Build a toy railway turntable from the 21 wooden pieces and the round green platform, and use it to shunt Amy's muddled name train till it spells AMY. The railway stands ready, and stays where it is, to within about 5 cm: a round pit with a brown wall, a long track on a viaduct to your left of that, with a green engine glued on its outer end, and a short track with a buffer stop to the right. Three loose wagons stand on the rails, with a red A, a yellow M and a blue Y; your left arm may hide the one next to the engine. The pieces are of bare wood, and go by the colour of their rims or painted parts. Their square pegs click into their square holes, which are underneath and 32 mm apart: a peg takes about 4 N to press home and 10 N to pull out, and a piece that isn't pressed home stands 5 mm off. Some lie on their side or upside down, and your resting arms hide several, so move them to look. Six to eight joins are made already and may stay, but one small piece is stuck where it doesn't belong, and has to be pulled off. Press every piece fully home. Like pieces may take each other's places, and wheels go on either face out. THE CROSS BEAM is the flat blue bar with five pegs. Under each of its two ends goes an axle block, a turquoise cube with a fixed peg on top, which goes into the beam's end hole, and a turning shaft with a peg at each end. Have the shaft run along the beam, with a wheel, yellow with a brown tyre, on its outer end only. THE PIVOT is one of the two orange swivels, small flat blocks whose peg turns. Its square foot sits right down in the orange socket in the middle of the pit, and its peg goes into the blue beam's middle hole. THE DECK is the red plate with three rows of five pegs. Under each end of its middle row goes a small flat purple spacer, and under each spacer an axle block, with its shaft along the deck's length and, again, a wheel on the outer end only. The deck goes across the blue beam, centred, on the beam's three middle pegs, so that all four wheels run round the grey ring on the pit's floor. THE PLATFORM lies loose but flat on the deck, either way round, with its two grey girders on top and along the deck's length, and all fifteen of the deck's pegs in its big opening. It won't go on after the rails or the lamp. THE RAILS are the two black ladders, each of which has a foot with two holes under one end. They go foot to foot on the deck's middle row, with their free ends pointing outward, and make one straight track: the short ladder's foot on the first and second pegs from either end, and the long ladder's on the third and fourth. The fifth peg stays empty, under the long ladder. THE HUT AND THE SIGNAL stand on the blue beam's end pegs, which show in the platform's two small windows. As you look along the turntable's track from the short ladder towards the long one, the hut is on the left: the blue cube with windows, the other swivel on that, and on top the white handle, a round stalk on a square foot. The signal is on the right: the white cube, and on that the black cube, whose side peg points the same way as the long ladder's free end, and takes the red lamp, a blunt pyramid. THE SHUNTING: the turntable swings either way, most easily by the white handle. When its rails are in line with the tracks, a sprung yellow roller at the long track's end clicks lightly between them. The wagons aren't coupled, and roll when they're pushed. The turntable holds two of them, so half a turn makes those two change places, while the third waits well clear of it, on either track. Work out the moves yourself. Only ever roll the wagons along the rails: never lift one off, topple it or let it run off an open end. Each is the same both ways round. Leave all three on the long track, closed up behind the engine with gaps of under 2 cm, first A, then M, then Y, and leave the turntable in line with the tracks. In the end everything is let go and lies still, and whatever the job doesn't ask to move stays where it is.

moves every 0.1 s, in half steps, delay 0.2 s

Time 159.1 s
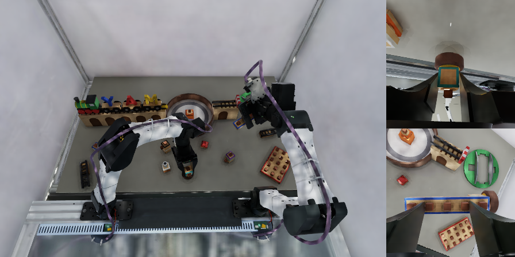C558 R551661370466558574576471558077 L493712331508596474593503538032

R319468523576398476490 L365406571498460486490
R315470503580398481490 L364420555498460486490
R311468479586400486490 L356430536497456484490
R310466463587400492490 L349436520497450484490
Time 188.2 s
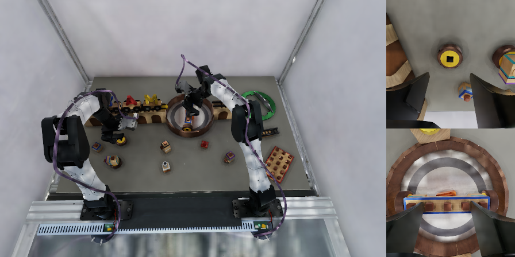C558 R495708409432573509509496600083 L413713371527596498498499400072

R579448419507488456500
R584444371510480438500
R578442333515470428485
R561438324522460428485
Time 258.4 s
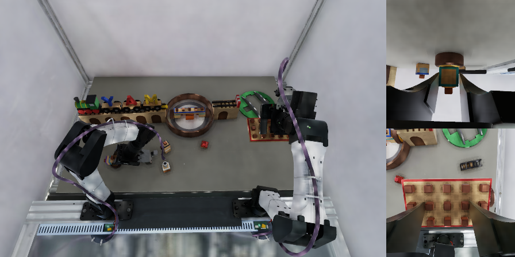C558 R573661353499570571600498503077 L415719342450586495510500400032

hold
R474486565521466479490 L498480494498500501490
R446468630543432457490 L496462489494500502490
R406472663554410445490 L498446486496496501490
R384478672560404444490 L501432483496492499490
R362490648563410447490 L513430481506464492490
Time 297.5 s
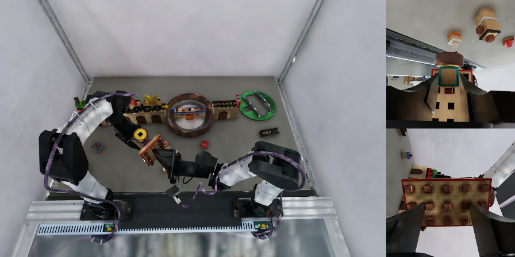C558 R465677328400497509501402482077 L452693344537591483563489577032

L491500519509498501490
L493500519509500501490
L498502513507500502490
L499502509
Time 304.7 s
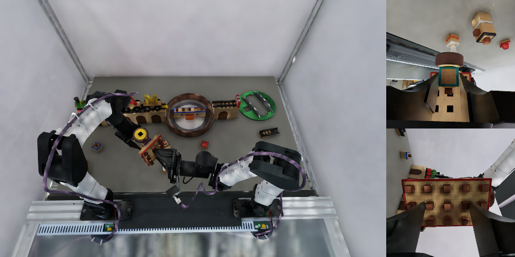C558 R465677328400497508502402482077 L451693345536592487562487577032

R499506503 L493504511
R499506503 L495506510
R498506501 L497504509
R498506501 L497502511
R498504501 L498502513
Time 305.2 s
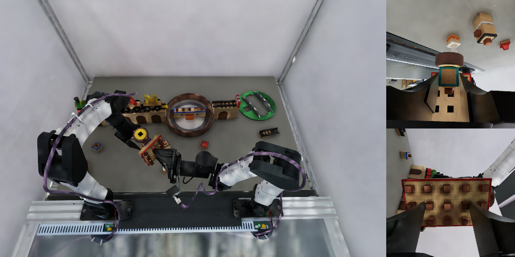C558 R465677328400497508502402482077 L451693345536592486561488578032

R499506503 L498502513
R499504503 L498502513
R498504501 L498502513
R498504501 L497502511
R498504501 L500502508
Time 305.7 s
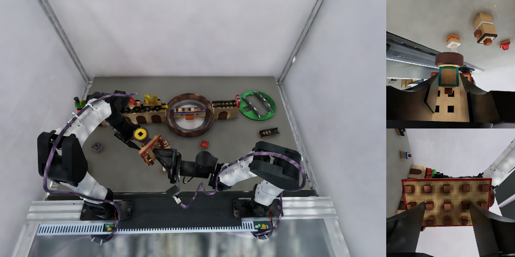C558 R466677328400497509502402482077 L450693346537592486561487578032

R498504501 L502502506
R498504501
R498504501
hold
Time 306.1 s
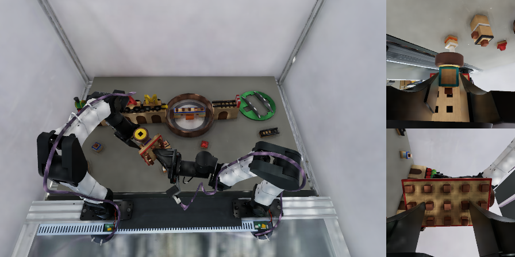C558 R465677328400497509502402482077 L450693347537592488560486579032

hold
hold
hold
hold
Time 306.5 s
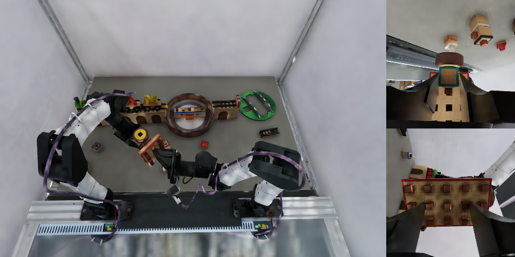C558 R465677328400498509501402482077 L450694347537592488560486579032

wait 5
L497496499
R501500502 L497494499
L497494499
L499494498
L505494494500502500490
L510494491500506500490
L515494487500508500490
L519494486500510500490
L517492482499508498490
L513492481497504497490
L510492484
L509492482
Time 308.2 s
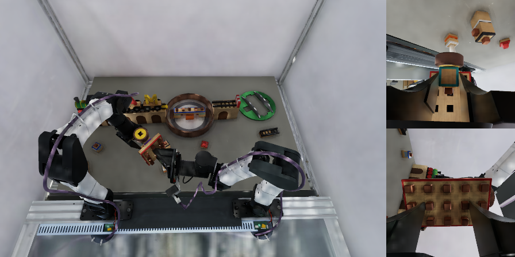C558 R465678329400498509501402482077 L452693346537592487563486577032

L508490487
L510488491
L506488486
L502486480
L500492479496502499490
L497498478496502501490
L499500484
L501504489499500503490
L507498496500500500490
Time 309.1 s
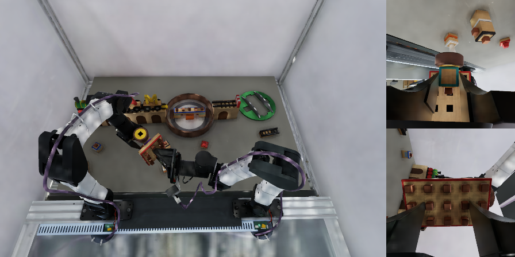C558 R465678328400498509501402482077 L452694345537592486563486577032

L511494501501500497490
L511488496
L513484494499500496490
L512486486496502495490
L512488477492502496490
L511488476492502496490
L513486473492502494490
L514486471490502495490
L512488477492502496490
L509490482497502497490
L507492487499500498490
L504494492503500501490
L505494494
L505494494
L505494494
L504494492
L505494494
L505494494
L504496492
L504496492
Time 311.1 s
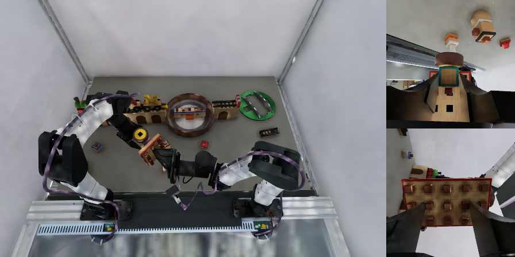C558 R465678328400498509501402482077 L452693345536592487563486576032

L502498493
hold
hold
hold
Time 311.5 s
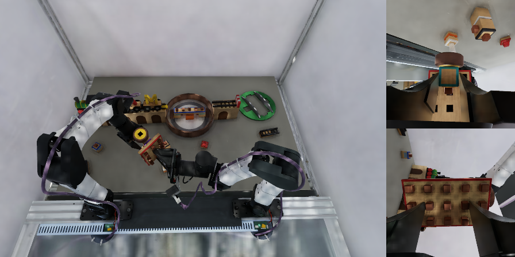C558 R465677328400497509501402482077 L453693345536592488563485576032

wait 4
R501480510504506507490 L516496476483504493490
R503458522510512514490 L533490456470510484490
R506436532515516521490 L542482439461510481490
R507414542519522528490 L548472424455510476490
R507414542519522528490 L541468431462508478490
R509416541519522528490 L539468436467508481490
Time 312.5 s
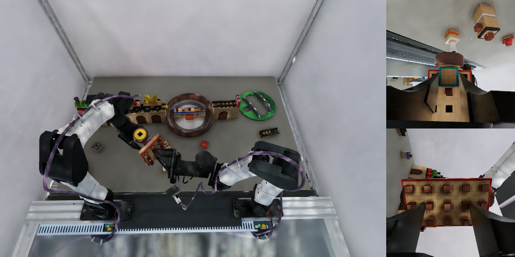C558 R465677328400497508501402482078 L455694343539590482563488577032

R506434532515516521490 L531474451474508485490
R504450526511514515490 L524480461480508489490
R502460520508510512490 L518486471485506492490
R501470516507508508490 L514488479490506495490
R501470516507508508490 L514488479490506495490
R502476512504508507490 L512490484492506496490
R501482510504506505490 L509492489495506497490
R500488508503504503490 L506494494497506499490
R499494504501504502490 L504496499
R501498502500502500490 L503498501501506502490
R500504500499500498490 L500498506503504503490
R500504500 L500500506503504503490
R500504500 L500500506503504503490
R500504500 L500500506503506503490
R500504500 L500500506503504503490
R500504500 L500500506503504503490
R500504500 L500498506503504503490
R500504500 L500500506503504503490
R499506498 L500500506
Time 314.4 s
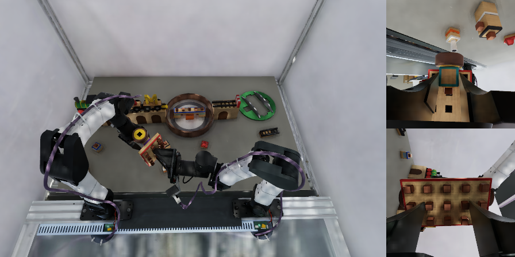C558 R465677328400497508502402481078 L455693343539590482563488577032

R499506498 L499502504
R499506498 L499502503
R500506500
R499506498
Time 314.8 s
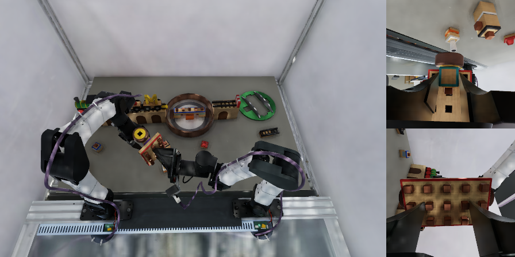C558 R465677329400496509502402481078 L455693344538591482564488576032

R499506498
R499506498
R500506500
R500506500
R500506500 L499500496500500500514
R500506500 L498498492496500501509
R500506500 L493484492496502501508
L487468492494500500500
R502492499 L483456499496500499500
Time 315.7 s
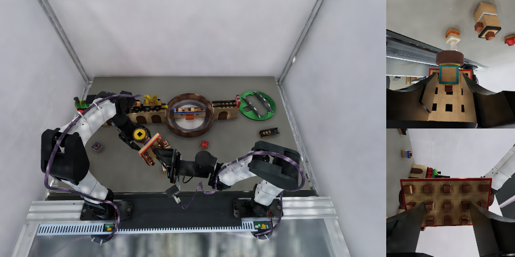C558 R465679329400499509499402482078 L454693343537591482565489575040

R502490499 L478454505497500499500
R503490503499502504490 L460476521499502498500
R502492506499504504490 L445500538500502500500
R532496482501506502490 L416526553507506508500
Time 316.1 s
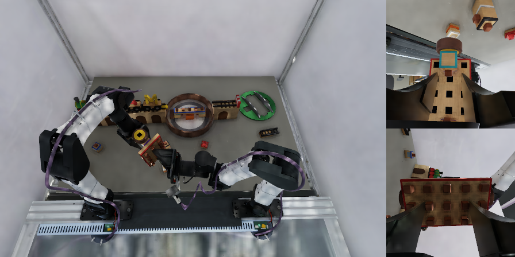C558 R465679329400500509499402482078 L453687345536591483567487573040

R560498456500506500490 L396542562514510517500
R583502437499506498490 L405528571537528537511
R586502425 L422508585557542556511
R571506440 L481490615575554565524
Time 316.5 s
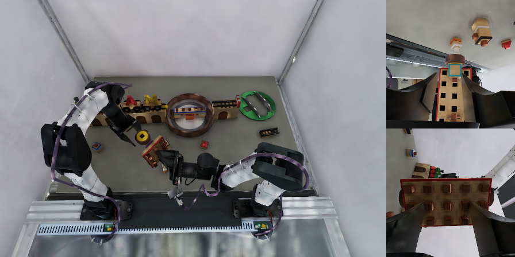C558 R471679324401500510498402482078 L440691353529594484570490570042

R560520456498506494490 L530480637583558566516
R551540474495508485490 L582474650587552557524
R547552483495512478490 L610476659586542549513
R532530475495514476490 L629482653580532536515
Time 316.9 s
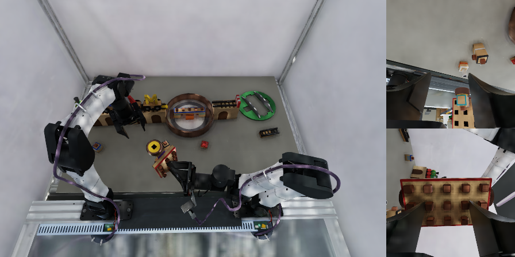C558 R480676314400497509501402481078 L444688366501599514592494540069

R518510463494516473490 L641480645577524526507
R508468460490516476490 L653482635574518515505
R503426468485518479490 L659484627571514507500
R510400497480524483490 L657502621563512501500
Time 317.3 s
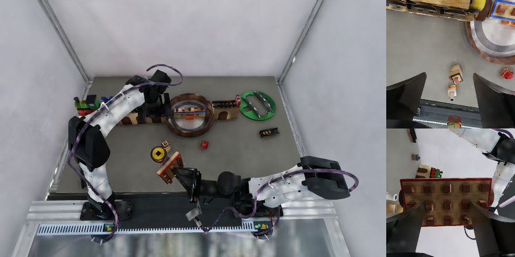C558 R483675307401504510494402483078 L467689383492589545599501516084

R522400516476528482490 L654518618558510497500
R533418538470532478490 L622536609544504495500
R541432550467532475490 L593546599536500493500
R542420562466532483490 L550524573525496494500
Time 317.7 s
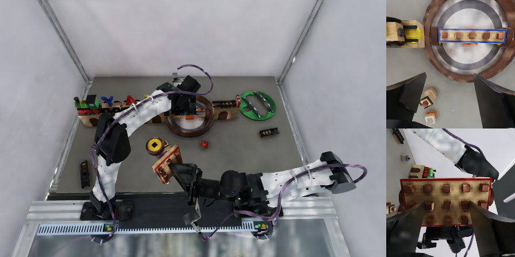C558 R484651306402503519495400493078 L491695395495577563600502505084

R548398573467534496490 L522498552519494492500
R537432560477526499490 L511474536516494491500
R524474537486518496490 L508464533517494488500
R506524513492508488490 L507470529516494491500
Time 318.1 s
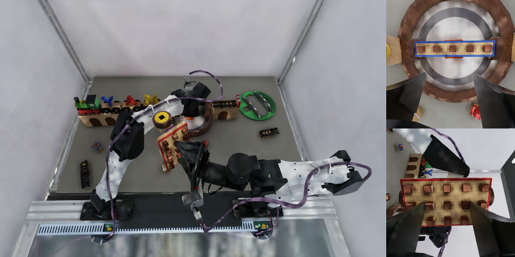C558 R490631315405505532498400508078 L496702400495575566600503504084

R499540503495502483490 L504476526514494491500
R498530501496502489490 L503478524512494492500
R498520501496502493490 L503478524512494492500
R498512501 L503478522512494492500
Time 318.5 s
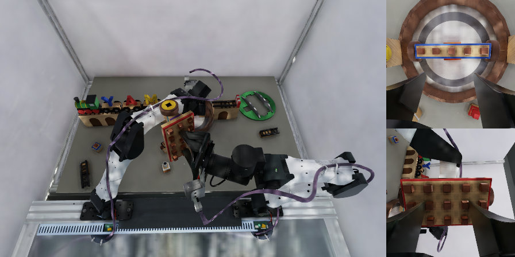C558 R491633317406509534494401511078 L497701401495574567600503504084

R499508503 L502482518510496493500
L500486513506496494500
L496490508
L494494500
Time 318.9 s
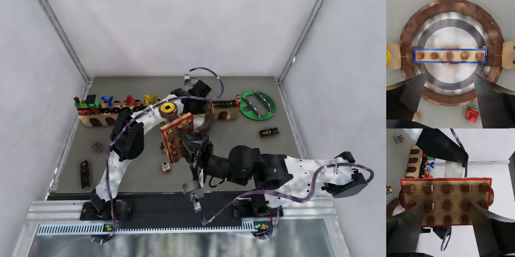C558 R491635317407512534492401512078 L498700404497571570600500505084

L495496497
L495496497
L495496497
L495496497
L495496497
L497496497
L497498499
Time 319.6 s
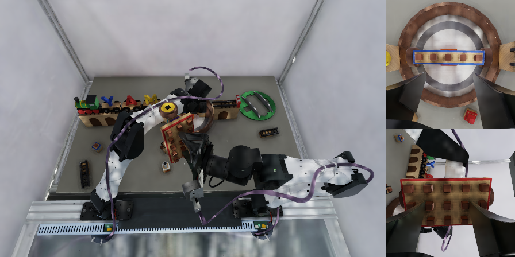C558 R491635317407512534492401512078 L498699404497571571600499505084

hold
L497504499
L499504498
L499504496
